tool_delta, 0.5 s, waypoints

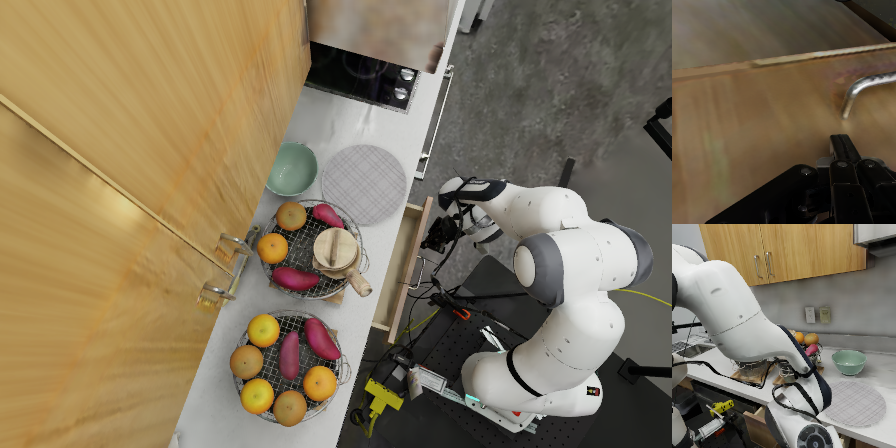R 267 1392 321, -51 83 -23, -17 -36 -92, 1. Camera 1510, 0 96 27, 100 0 0

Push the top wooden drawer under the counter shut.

R439486545498475487499
